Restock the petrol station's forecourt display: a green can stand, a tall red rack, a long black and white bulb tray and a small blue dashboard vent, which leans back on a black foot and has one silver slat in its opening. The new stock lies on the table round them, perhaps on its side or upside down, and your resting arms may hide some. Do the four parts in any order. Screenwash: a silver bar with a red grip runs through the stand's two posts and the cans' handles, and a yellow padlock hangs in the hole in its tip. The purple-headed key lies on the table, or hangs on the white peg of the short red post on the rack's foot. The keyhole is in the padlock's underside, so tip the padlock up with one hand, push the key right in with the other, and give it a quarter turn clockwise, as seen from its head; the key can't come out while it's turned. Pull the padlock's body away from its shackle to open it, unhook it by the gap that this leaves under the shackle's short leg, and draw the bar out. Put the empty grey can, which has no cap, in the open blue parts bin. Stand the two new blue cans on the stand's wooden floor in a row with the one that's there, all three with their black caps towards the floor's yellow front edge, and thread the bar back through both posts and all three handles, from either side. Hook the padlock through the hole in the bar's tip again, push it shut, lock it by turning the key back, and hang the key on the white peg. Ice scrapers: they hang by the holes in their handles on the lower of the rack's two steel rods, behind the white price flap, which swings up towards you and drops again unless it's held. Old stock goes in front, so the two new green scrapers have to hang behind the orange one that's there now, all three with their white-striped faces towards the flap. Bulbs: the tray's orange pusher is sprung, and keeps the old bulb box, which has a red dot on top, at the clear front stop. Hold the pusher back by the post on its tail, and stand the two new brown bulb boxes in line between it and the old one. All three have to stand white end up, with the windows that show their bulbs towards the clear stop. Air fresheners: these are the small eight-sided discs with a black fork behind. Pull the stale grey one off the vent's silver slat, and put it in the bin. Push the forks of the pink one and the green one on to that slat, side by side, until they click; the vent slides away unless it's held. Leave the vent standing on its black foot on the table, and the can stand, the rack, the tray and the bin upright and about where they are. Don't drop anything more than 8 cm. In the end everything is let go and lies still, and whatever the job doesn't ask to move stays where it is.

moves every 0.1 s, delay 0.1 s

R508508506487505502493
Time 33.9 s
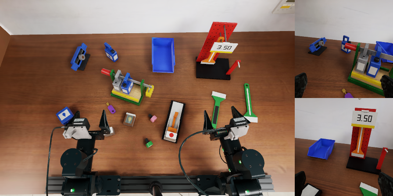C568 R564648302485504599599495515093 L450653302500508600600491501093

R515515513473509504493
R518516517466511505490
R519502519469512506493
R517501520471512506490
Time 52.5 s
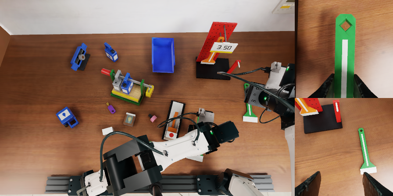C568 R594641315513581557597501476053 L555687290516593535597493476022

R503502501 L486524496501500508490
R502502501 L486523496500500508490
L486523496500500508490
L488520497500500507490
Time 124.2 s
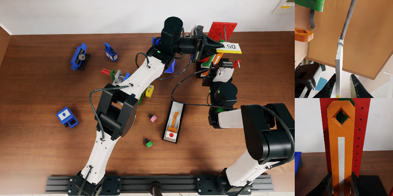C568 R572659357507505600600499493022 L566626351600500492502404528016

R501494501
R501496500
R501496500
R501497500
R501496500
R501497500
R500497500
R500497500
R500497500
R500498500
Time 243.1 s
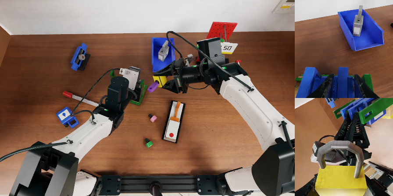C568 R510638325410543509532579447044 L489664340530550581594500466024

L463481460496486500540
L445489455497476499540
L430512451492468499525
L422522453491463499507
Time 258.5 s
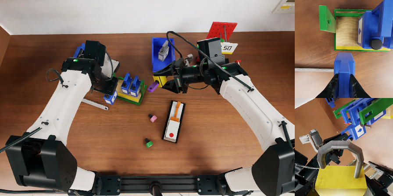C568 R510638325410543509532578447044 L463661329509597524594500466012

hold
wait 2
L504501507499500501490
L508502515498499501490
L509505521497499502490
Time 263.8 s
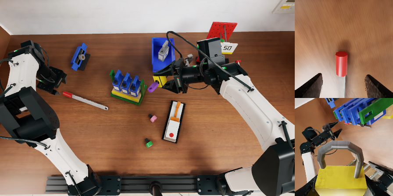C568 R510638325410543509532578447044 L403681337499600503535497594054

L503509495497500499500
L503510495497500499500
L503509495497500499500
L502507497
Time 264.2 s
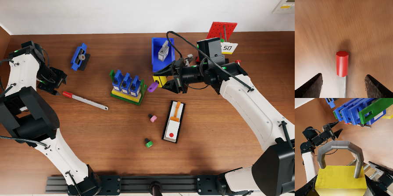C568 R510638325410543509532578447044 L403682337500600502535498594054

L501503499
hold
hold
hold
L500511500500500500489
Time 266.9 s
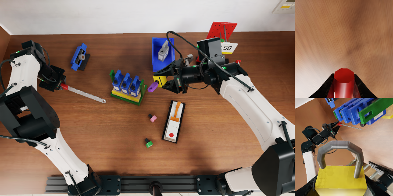C568 R510638325410543509532578447044 L403680344501599515535486592021

L496463569541504479490
L499465569541505477490
L521461551534506479490
L540456535528508482490
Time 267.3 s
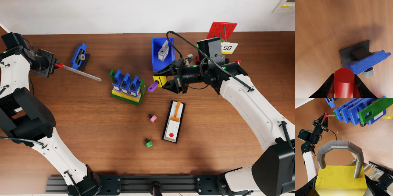C568 R510638325410543509532578447044 L398671366514582555532444576021

L537477511515504486490
L526494497505501490490
L513491495502500494490
L505484498503500496490
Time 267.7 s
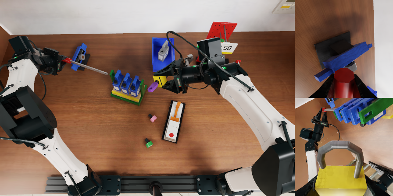C568 R510638325410543509532578447044 L406673370524573564526432569021

L502476502505501498490
L502476502505501499490
L502476503506501499490
L502476502506501499490
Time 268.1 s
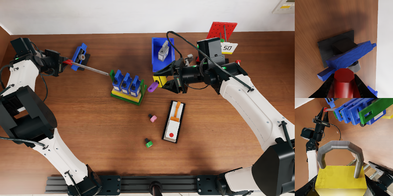C568 R510638325410543509532578447044 L407674370525574563525432569021

L502477502505501499490
L501482502504501500490
L499491501
L499497501
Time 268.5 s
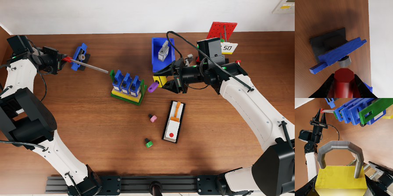C568 R510638325410543509532578447044 L408669370526571566525429566021

L498499501
L498499501
L498499501
L498499501
L498499501
L498499501
L498499501
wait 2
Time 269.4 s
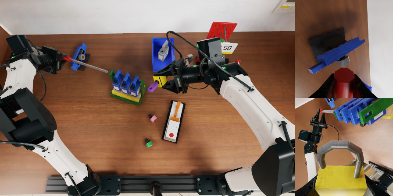C568 R510638325410543509532578447044 L408668371526570566525429566021

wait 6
L503502498
L505502495
L508502493
L511503490
L510502492
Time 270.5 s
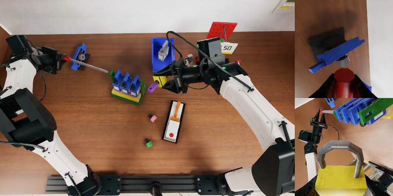C568 R510638325410543509532578447044 L408668370526570566525429566021

L508501494
L506501496
L506502496
L507503496
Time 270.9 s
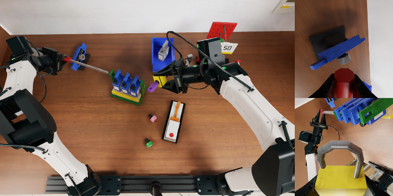C568 R510638325410543509532578447044 L408668369526570567524429566021

L507503496
L504502497
L503500499
L503500500
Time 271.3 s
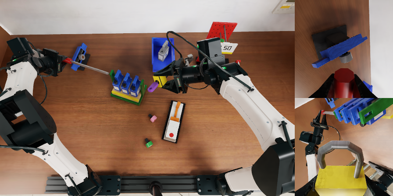C568 R510638325410543509532578447044 L409668368526570566524429566021

L502500500
hold
hold
hold
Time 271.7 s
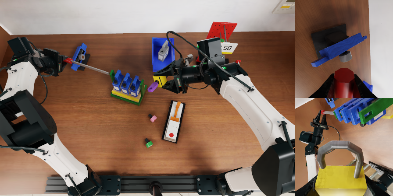C568 R510638325410543509532578447044 L409668368525570566525429566021

hold
L501501500
hold
L502501500
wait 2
L501499500
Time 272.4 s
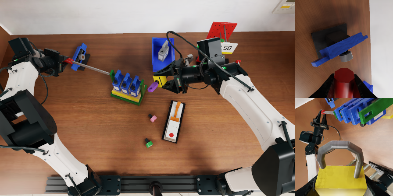C568 R510638325410543509532578447044 L410668368526571566525429566021

hold
L502499500
L502499500
hold
hold
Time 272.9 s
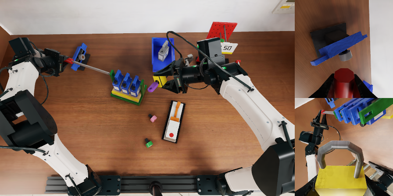C568 R510638325410543509532578447044 L410668368526570566525429566021

L501501499
hold
L502500499
hold
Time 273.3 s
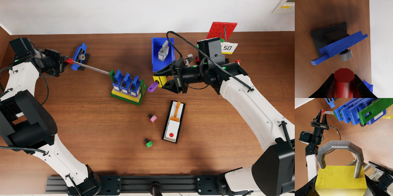C568 R510638325410543509532578447044 L411668368526571566525429566021

hold
L501500500
hold
L501500500
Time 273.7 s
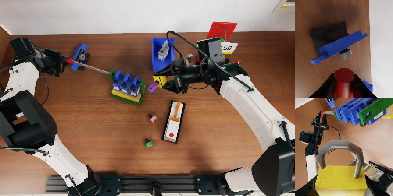C568 R510638325410543509532578447044 L411668368525570566525429566021

L502500500
hold
hold
L501500500
L502500499
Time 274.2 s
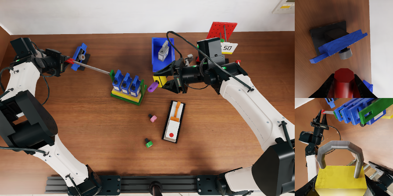C568 R510638325410543509532578447044 L412668368526570566525429566021

L504500499
L513500496
L521500493500500499490
L526500490
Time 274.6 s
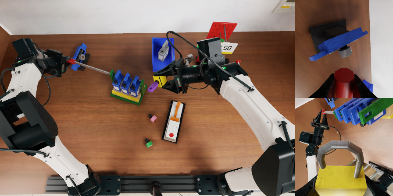C568 R510638325410543509532578447044 L414668367525570567525429566021

L527501490
L525502490
L525502490
L525502490
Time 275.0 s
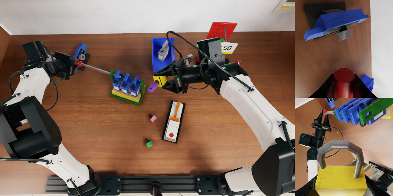C568 R510638325410543509532578447044 L423668364526570567525428565021

L526502490
L525502490
L525502490
L522502491
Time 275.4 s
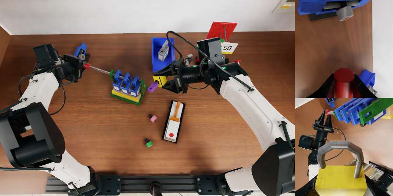C568 R510638325410543509532578447044 L432668360526570567525428565021

L519502492
L511502495
L505502498
L502502499
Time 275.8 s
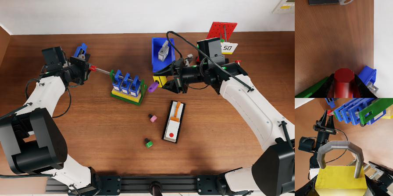C568 R510638325410543509532578447044 L437668358525570567525429566021

L501502499
L501502500
L501502500
L501502500
L501502500
L501502500
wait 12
L507501498
L512501497
